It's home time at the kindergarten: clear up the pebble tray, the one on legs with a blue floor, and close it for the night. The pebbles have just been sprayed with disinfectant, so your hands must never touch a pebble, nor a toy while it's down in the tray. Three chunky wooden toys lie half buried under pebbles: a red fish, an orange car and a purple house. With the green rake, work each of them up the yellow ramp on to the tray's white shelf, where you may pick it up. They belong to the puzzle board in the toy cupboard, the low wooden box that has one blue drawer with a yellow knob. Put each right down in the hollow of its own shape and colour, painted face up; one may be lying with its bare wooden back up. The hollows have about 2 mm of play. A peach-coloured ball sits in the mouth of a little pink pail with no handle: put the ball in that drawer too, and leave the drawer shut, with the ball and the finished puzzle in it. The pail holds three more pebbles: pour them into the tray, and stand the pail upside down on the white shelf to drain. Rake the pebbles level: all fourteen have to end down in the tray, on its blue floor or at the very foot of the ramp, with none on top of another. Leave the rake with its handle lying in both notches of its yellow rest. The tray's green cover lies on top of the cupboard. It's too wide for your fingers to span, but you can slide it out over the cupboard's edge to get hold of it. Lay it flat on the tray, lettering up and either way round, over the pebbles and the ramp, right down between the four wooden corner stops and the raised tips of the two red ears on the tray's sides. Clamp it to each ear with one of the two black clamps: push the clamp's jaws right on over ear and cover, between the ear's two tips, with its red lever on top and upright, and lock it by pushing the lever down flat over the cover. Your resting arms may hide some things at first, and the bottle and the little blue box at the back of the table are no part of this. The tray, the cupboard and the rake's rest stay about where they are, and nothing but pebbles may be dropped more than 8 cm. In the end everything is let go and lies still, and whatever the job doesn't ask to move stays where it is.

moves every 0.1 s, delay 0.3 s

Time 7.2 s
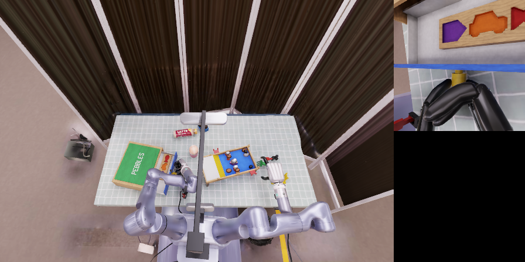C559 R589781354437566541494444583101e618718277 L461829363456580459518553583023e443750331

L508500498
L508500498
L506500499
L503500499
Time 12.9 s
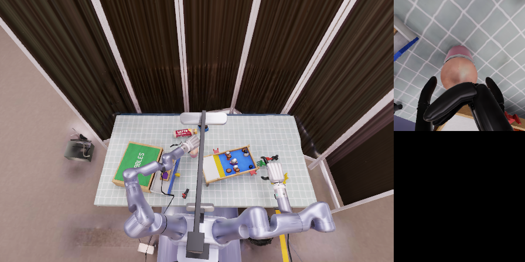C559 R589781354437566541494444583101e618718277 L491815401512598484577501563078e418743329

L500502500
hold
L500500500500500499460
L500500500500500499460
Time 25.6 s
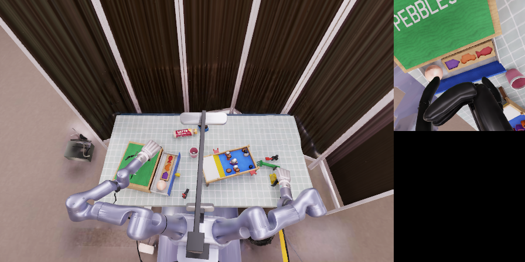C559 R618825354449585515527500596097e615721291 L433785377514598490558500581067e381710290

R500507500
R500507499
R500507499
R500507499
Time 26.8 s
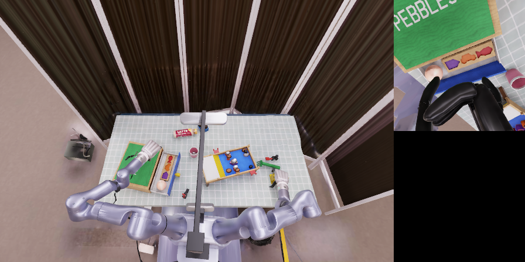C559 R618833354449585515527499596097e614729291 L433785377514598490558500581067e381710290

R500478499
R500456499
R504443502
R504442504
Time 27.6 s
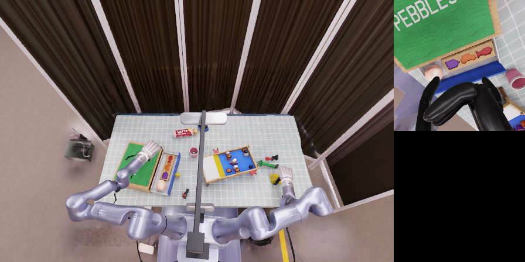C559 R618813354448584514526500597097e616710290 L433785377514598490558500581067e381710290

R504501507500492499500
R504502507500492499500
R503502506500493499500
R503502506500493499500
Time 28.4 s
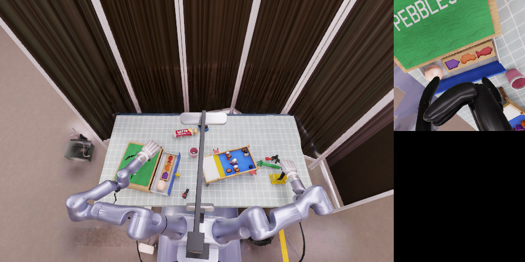C559 R622811360446584502504500600097e615709291 L433785377514598490558500581067e381710290

hold
hold
R499502501
R499505500
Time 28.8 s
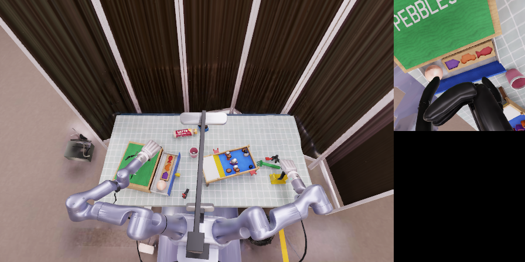C559 R622811361447585501501500600097e615710292 L433785377514599490558500581067e381710290

R500507500
R500507500
R500507500
R500508499
R501508499
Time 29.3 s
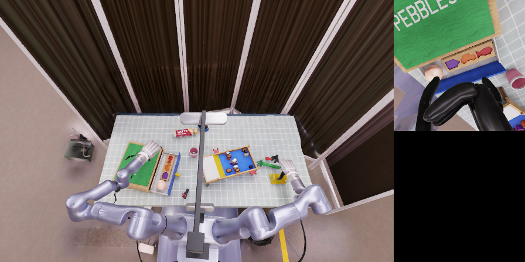C559 R621813361447585501501500600097e615712292 L433785377514598490558500581067e381710290

R501508499
R500507499
R500507499
R501507499
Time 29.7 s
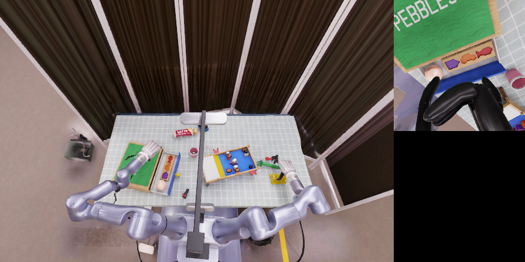C559 R621816361447585501501500600097e615714292 L433785377514598490558500581067e381710290

R501507499
R500508499
R500508499
R500508499
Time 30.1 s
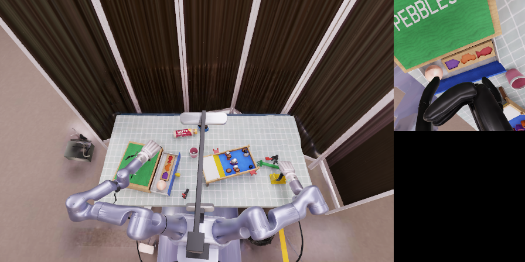C559 R622818361447585501501500600097e615717293 L433785377514598490558500581067e381710290

R500507499
R500507499
R500507499
R500507499
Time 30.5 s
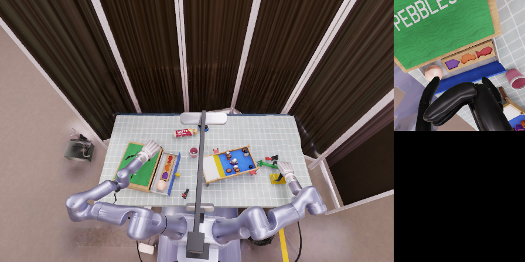C559 R622821361447585501501500600097e615720293 L433785377514599490558500581067e381710290

R500507499
R500508499
R500508499
R500508499
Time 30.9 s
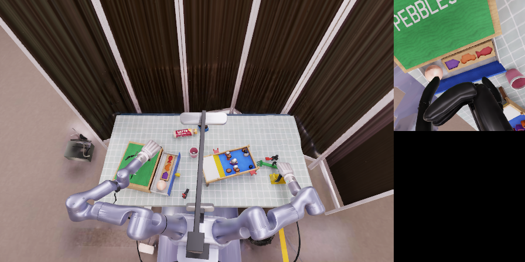C559 R622824361447585501501500600097e614722293 L433785377514599490558500581067e381710290

R500507499
R500507499
R500500500
R500500500500500500500
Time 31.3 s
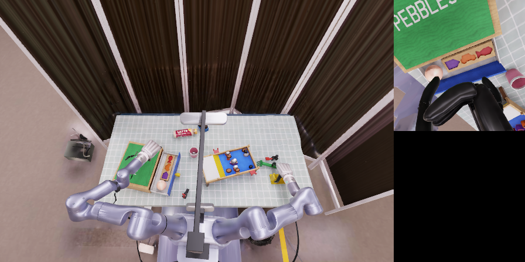C559 R622826362447585501501499600097e614725293 L433785377514599490558500581068e381710290

hold
hold
hold
R500502500
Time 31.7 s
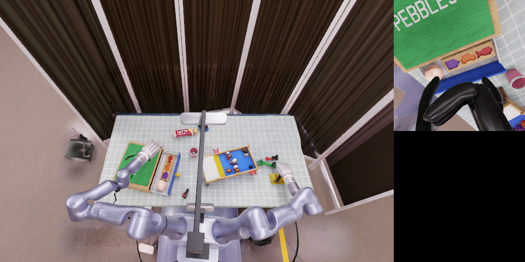C559 R622827362447585501501499600097e614726293 L433785377514599490558500581068e381710290

R500504500
R500503499
R500503498
R500502498
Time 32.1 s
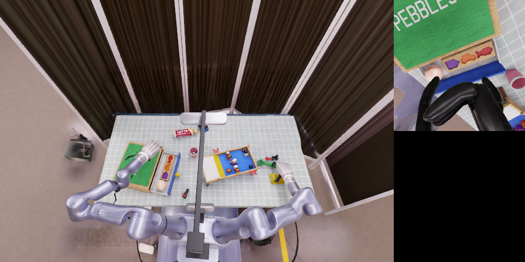C559 R622827362447585502501498600097e614726293 L433785377514599490558500581068e381710290

R500502498
R500502498
R500502498
R500502498
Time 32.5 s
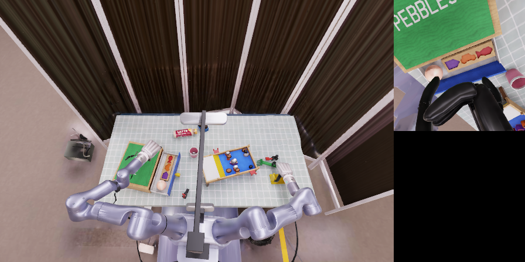C559 R622827363447585502501498600097e614726293 L433785377514599490558500581068e381710290

R500502498
R500502498
R500502498
R500502498
R500486498
R500469498
R502456503
R504454506
R500471500
R499487496
R496496495
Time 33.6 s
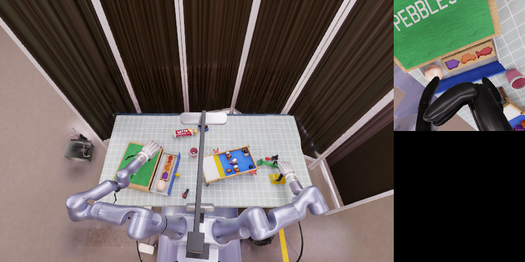C559 R621817361447585500500500600097e615716292 L433785377514599490558500581068e381710290

R498496496
R498496497
R498496497501501500500
R497495497
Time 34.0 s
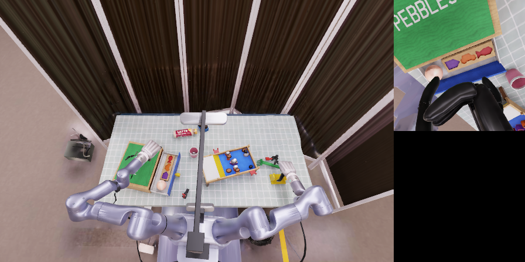C559 R620812358447585500500500600097e615710291 L433785377514599490558500581068e381710290

R498495499
R500496502
R501496504
R501496504
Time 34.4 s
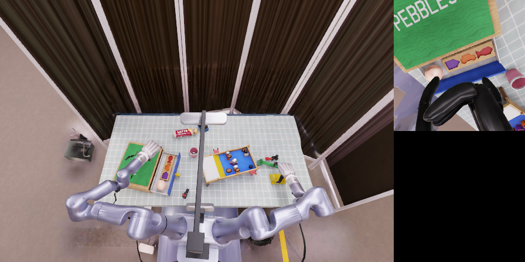C559 R619812356447585500501501600097e616709289 L433785377514599490558500581068e381710290

R501496504
R501496503
R501497502
R501497502
R501498502
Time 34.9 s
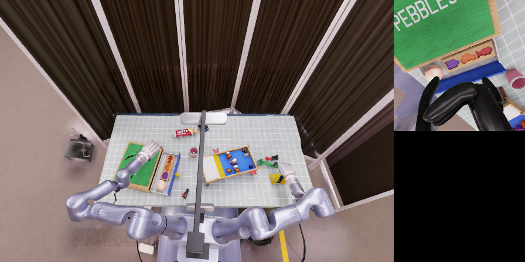C559 R619812356447585500501500600097e616709289 L433785377514599490558500581068e381710290

R501498502
R501498502
R501498502
R501498502
R500498502
R500498502
R500498502
R500498502
R500498502
R500498502
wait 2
R501502500
R501505500
R500507500
R499507500
R500507500
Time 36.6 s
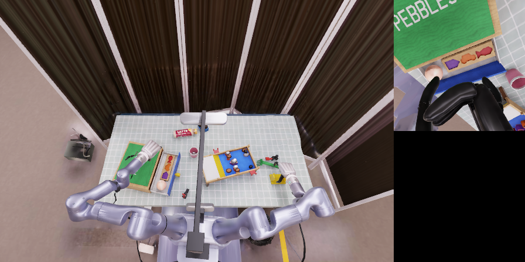C559 R619812356447585501501499600097e616709289 L433785377514599490558500581068e381710290

R500508499
R500508499
R499508499
R500507499
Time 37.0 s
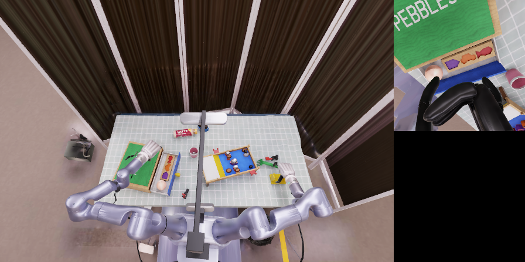C559 R619814357447585502501499600097e616712290 L433785377514599490558500581068e381710290

R500508499
R500508499
R499508499
R500508499
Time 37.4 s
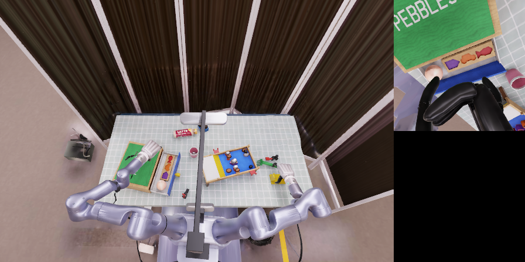C559 R619817357447585502501499600097e616714290 L433785377514599490558500581068e381710290

R500508499
R500508498
R499508499
R499508499
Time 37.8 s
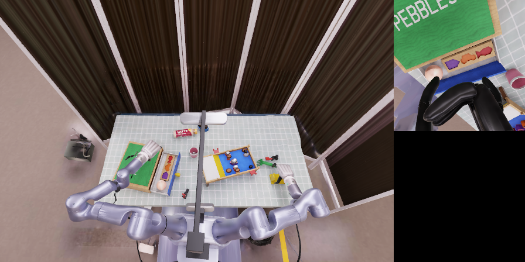C559 R619820357447585502501499600097e616717290 L433785377514599490558500581068e381710290

R499508499
R500508499
R500508498
R500508498
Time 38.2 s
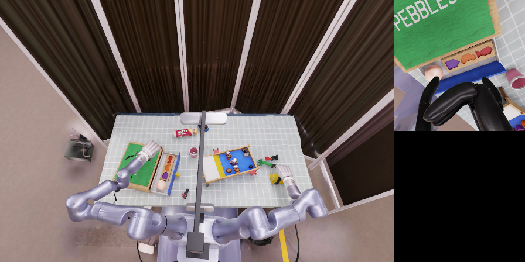C559 R619822357447585502501499600097e616720290 L433785377514599490558500581068e381710290

R499508499
R499508499
R499508499
R500508499
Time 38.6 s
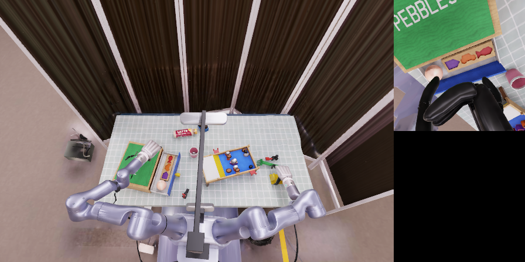C559 R619825357447585502501499600097e615723290 L433785377514599490558500581068e381710290

R500508499
R499508499
R499508498
R499508498
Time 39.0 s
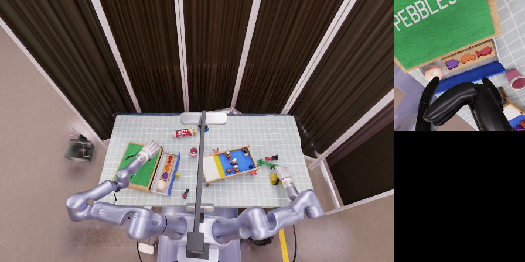C559 R619828357447585502501499600097e615726291 L433785377514599490558500581068e381710290

R500508499
R499507499
R499507499
R499505499
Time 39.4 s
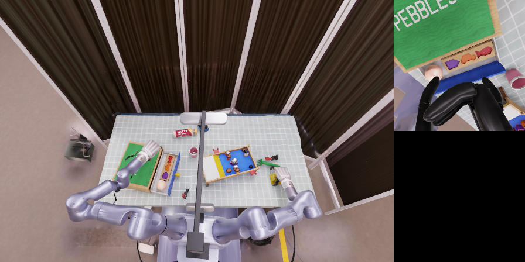C559 R619831357447585502501499600097e614728291 L433785377514599490558500581068e381710290

R500503499
hold
hold
hold
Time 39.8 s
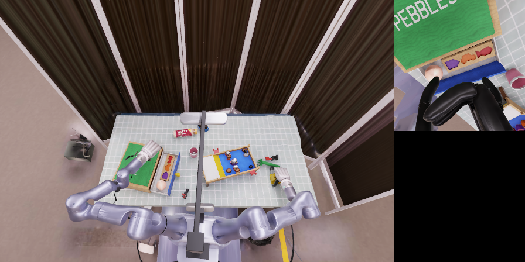C559 R619833357447585502501499600097e614730291 L433785377514599490558500581068e381710290

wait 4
R499479499
R500458500
R504445502
R505445502
R508466505
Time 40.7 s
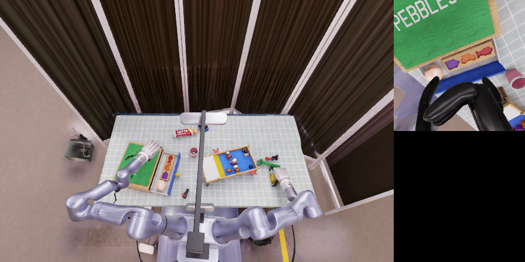C559 R618828356446584501501500600096e614726290 L433785377514599490558500581068e381710290

R513486507
R512498505
R510500504
R507500504
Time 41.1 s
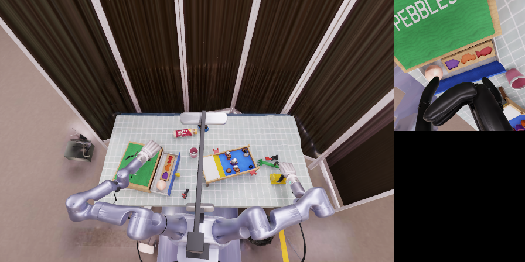C559 R620811357446584502502499600096e616710289 L433785377514599490558500581068e381710290

R506500504
R506500503
R506500503
R505500503
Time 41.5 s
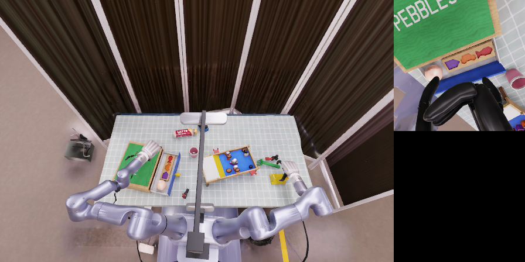C559 R624811359447585502501499600096e616710290 L433785377514599490558500581068e381710290

R502500502
hold
hold
hold
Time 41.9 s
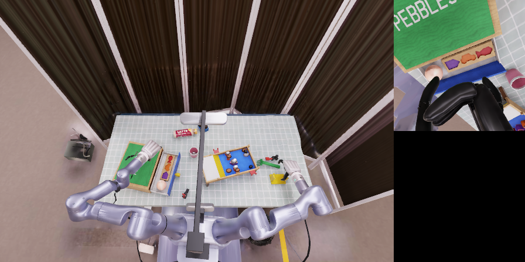C559 R627811360447585502501499600096e615711291 L433785377514599490558500581068e381710290

R500503500
R500506500
R500507500
R500507500499500500500
R500507500
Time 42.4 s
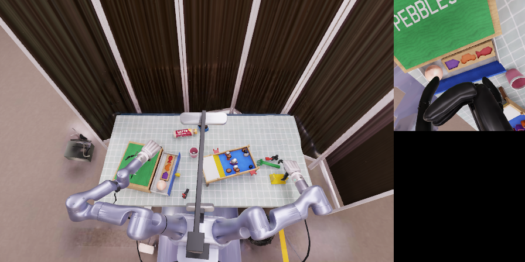C559 R626812360447585502501499600096e615712291 L433785377514599490558500581068e381710290

R500507500
R500507500
R500507500
R500507500
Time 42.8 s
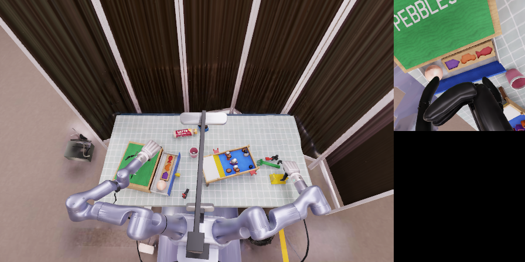C559 R626814360447585501501500600096e615714292 L433785377514599490558500581068e381710290

R500507500
R500507499
R500507499
R500507499
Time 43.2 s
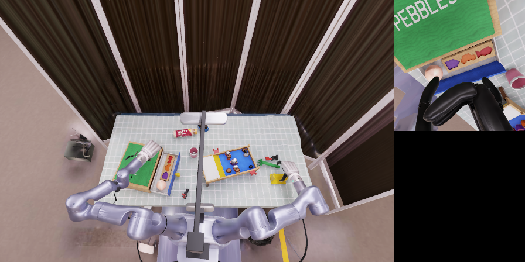C559 R626817360447585501501500600096e615717292 L433785377514599490558500581068e381710290

R500507500
R500507499
R500507499
R500507499
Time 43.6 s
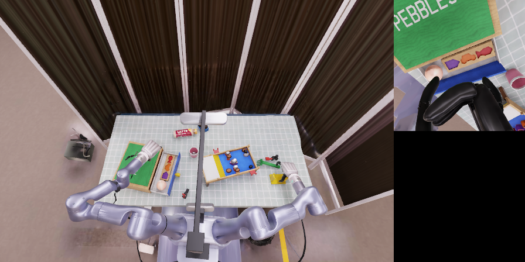C559 R626820360447585501501500600096e615719292 L433785377514599490558500581068e381710290

R500507500
R500507500
R500507499
R500507499
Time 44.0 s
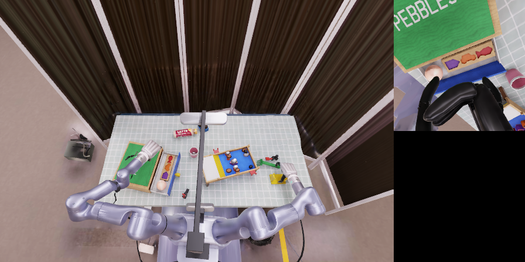C559 R626822360447585501501500600096e615722293 L433785377514599490558500581068e381710290

R501507499
R501507500
R500508499
R500500500
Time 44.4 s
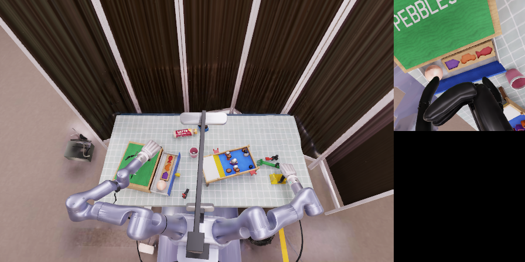C559 R626825360447585501501500600096e614725293 L433785377514599490558500581068e381710290

R500500500500500500500
hold
hold
hold
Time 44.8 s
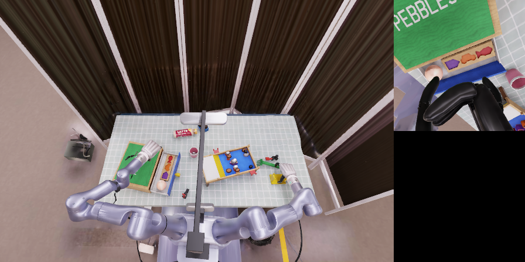C559 R626826361447585501501499600096e614726293 L433785377514599490558500581068e381710290

R500502499
R500504499
R500503499
R500503499
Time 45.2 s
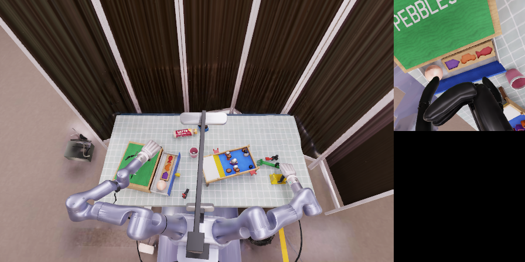C559 R626826361447585502501499600096e614727293 L433785377514599490558500581068e381710290

R500502499
R500502498
R500502498
R500502498
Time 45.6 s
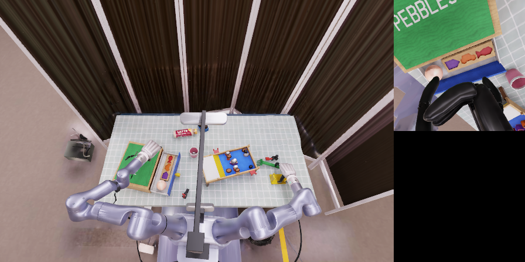C559 R627827361447585502501498600096e614727293 L433785377514599490558500581069e381710290

R500502498
R500502498
R500502498
R500502498
R500501498
R500501498
R500482498
R500463499
R501452504
R501451507502498499500
R490472507501493500500
R483489507501489499500
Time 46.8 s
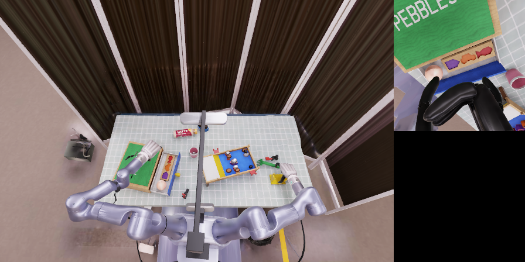C559 R626819359447585500501501600096e615719292 L433785377514599490558500581069e381710290

R480498506501489499500
R489497505502494500500
R491497505501495500500
R490498505501494500500
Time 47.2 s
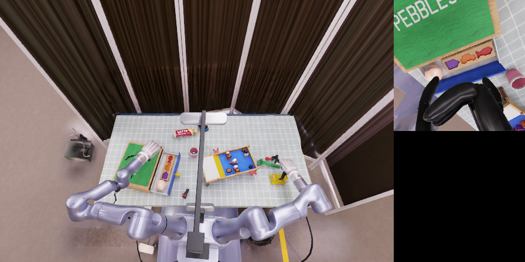C559 R621811361447585495491501600096e615710293 L433785377514599490558500581069e381710290

R489498506501494500500
R491498505501495500500
R492497505501496501500
R492497505502496501500
